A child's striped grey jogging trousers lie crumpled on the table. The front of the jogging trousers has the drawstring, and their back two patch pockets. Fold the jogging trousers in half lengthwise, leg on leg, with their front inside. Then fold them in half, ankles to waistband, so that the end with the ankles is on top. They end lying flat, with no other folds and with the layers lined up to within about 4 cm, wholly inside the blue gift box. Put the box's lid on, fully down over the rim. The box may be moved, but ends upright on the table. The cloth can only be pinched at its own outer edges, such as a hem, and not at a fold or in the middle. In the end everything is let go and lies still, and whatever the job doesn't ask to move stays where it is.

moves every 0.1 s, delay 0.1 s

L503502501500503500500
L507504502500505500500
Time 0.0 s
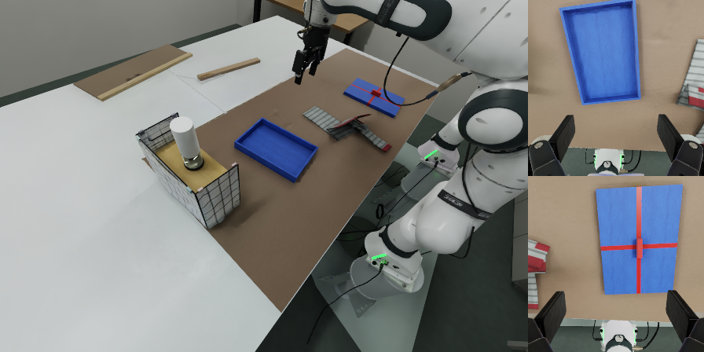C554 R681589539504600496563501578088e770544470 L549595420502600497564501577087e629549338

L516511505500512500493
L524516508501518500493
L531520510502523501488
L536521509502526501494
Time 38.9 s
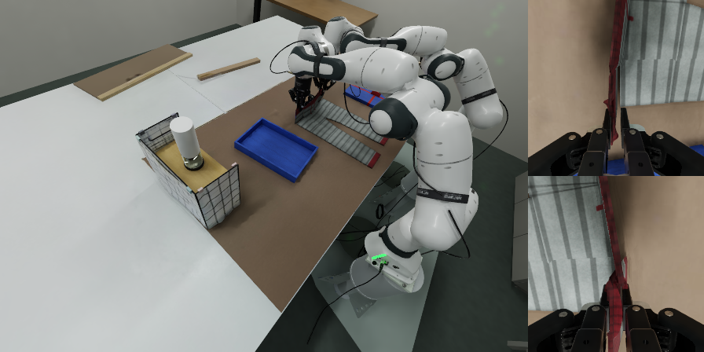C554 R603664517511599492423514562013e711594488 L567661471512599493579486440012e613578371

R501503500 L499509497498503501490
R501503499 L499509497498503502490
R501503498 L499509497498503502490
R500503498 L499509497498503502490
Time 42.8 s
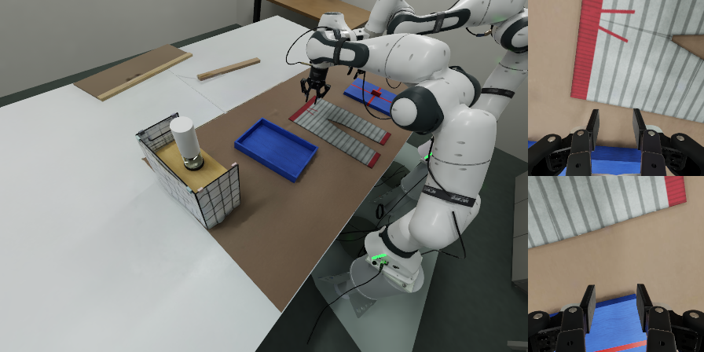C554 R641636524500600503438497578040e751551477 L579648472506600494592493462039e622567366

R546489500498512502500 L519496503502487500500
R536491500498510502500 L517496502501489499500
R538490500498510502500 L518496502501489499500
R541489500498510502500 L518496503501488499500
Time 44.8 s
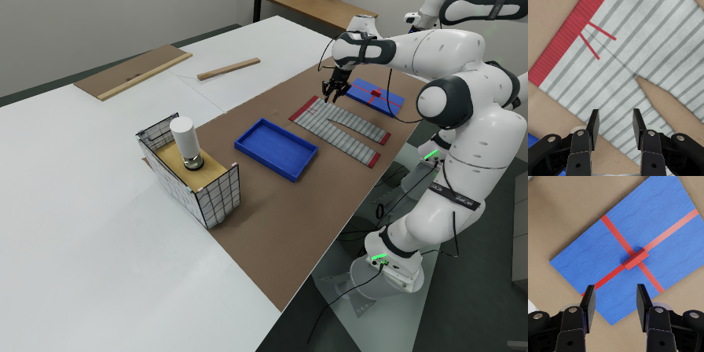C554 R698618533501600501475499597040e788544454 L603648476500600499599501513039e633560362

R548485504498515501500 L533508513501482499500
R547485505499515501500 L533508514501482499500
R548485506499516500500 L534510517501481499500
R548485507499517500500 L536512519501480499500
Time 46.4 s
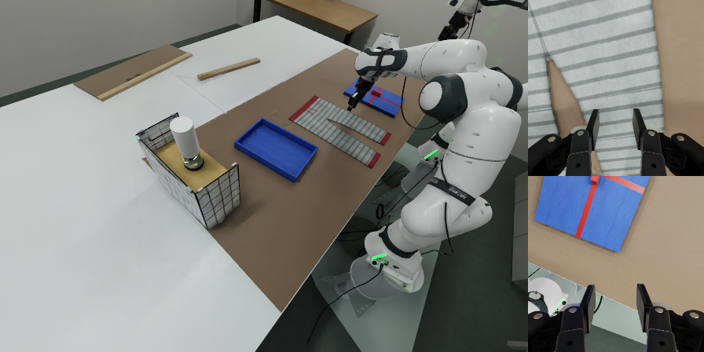C554 R745602545499600501526500596040e801549439 L640662487499600499572501570039e644564371

R518489505499508499500 L515507521501491499500
R516490504499507499500 L513506520501492499500
R514491504499506499500 L512506519501493499500
R514491503499506499500 L511505519501493499500
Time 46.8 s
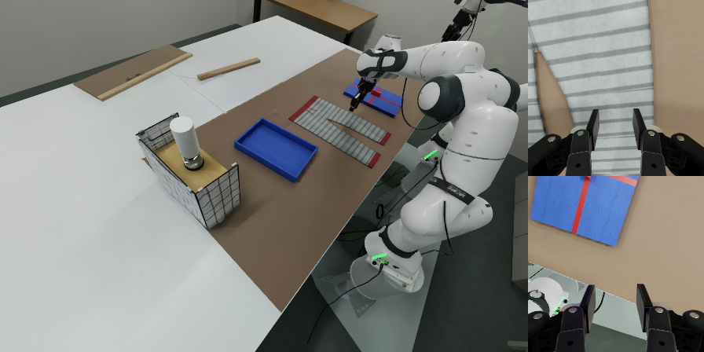C554 R748601546499600501530500595040e801549439 L643664489499600499568501573039e645566372

R514491503499506499500 L511505518501493499500
R513491503499506499500 L511505518501494499500
R510492502499505499500 L509504517501495499500
R508493501499504499500 L506503516500496499500
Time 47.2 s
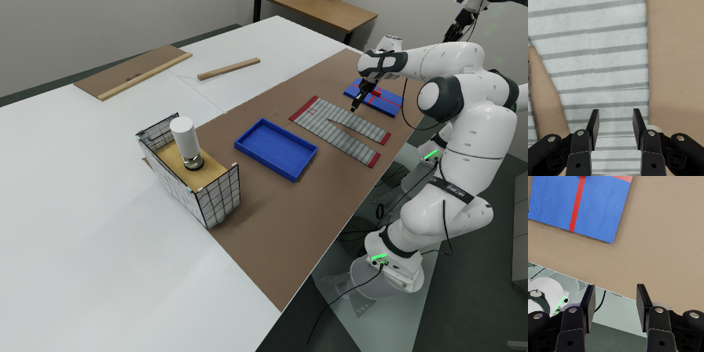C554 R751600547498600501533500594040e801549439 L645664490499600499565501576039e646566373

R506494500499503499500 L505503516500496499500
R506495500499503498500 L504502515500497499500
R506495500499503498500 L504502514500497499500
R505495500499503499500 L504501512
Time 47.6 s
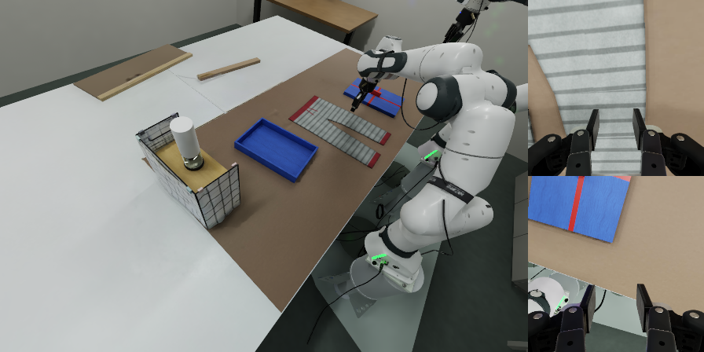C554 R752599547499600501534500594040e801549439 L646666491499600499564501577039e646568375

R504495501 L503498509
R502496501 L501495506
R501498501 L500493503
L500494500
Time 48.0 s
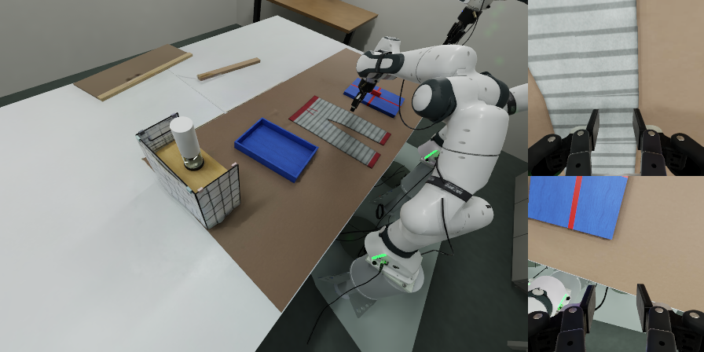C554 R753598547499600500536500593040e801549439 L646666494499600499562501578039e646570377

R499501501 L500497498
R498501501 L501499498
R498501501 L501501497
L501501497
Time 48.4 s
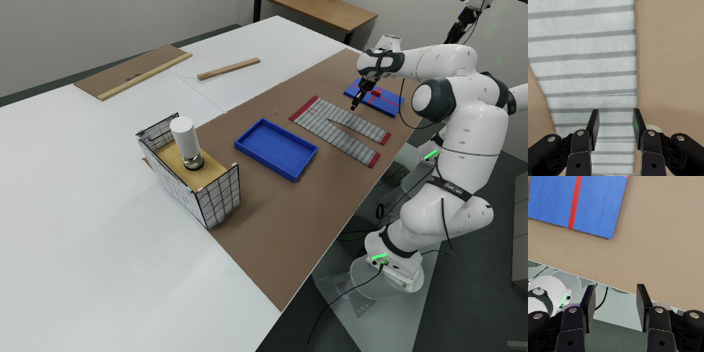C554 R753598547499600500536500593040e801549439 L646665494499600499562501578039e646570377

L501500498
L501500498
L501500498
L501500498
L501500498
L501500498
L500500498
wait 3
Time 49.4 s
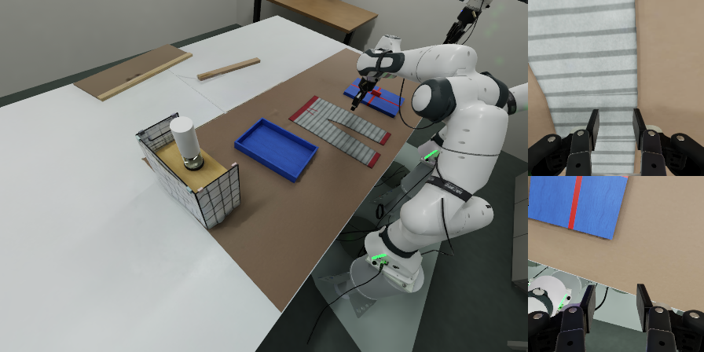C554 R753598547499600500536500593040e801549440 L646665494499600499562501578039e646571377

hold
L499502504
L498505510501498499500
L496512519501497499500
L496517525501496500500
L496519529501496500500
L497522526
L498521521
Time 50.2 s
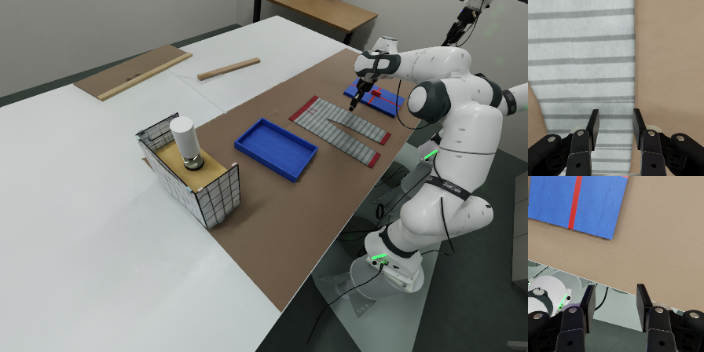C554 R753598547499600500536500593040e801549440 L646669497500600499560501580039e645573380

L498519517
L498514515
L498512514
L498511514
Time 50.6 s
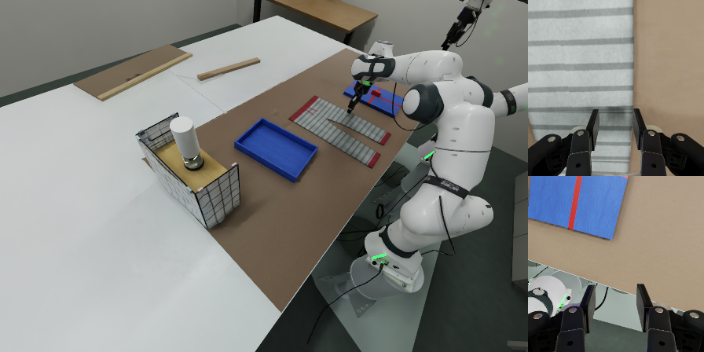C554 R753598547499600500536500593040e801549440 L645673498501600498559501580039e645576382

L498512514
L498514514
L498515515
L498512514
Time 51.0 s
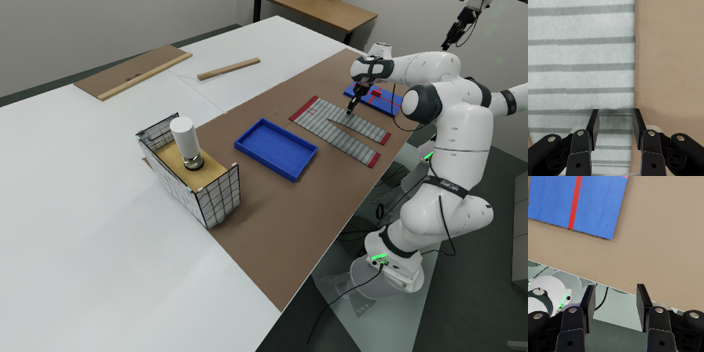C554 R753598547499600500536500593040e801549440 L646675498501600497559501580039e645577383

L498510514
L498507514503500501460
L498505514503500501460
L498505513503500501460
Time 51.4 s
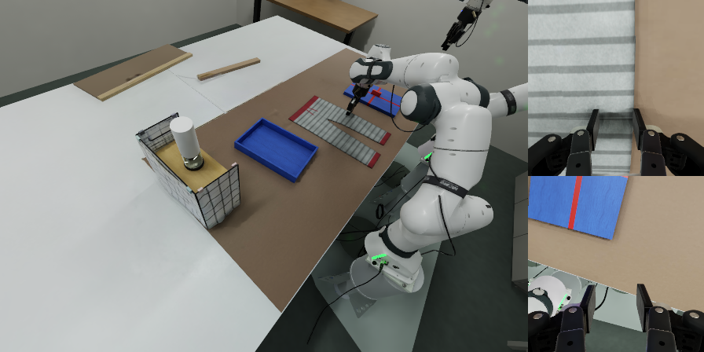C554 R753598547499600500536500593040e801549440 L646677498501600497559501580025e645578383

L498505513502500501475
L498505511502500501488
L498504509501500502488
L498504506501500502488
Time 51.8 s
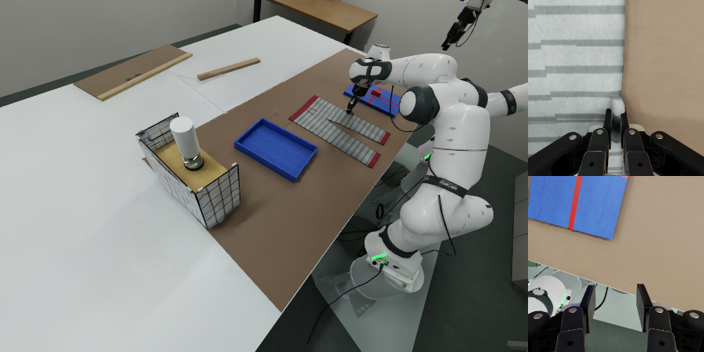C554 R753598547499600500536500593040e801549440 L645677500501600499559500581011e645579384

L499504503
L498504500
L498504498
L498504497
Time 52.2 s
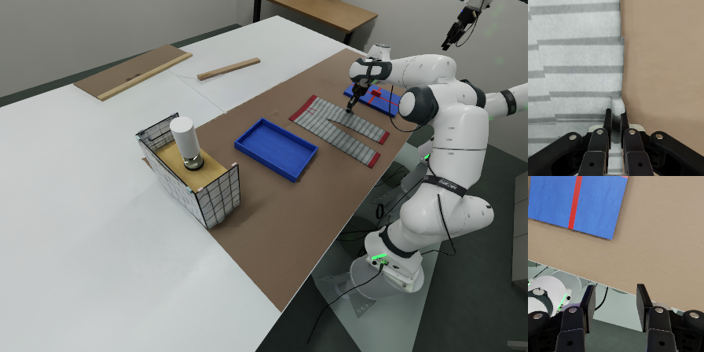C554 R753598547499600500536500593040e801549440 L645677502500600500559500581011e645580385

L499504497
L500504497
L500504497
L500504497
